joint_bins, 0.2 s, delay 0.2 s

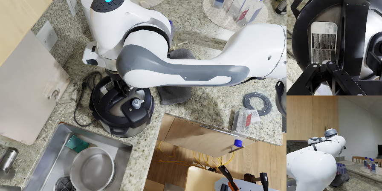R joints 16 69 85 -79 -66 92 -50, 643 -293 431, 1 2 -100, -83 56 0, 57. Camera 485 -5 1014, 11 -44 -89, -96 -27 1

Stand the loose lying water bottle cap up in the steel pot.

128 123 130 131 132 124 127 182
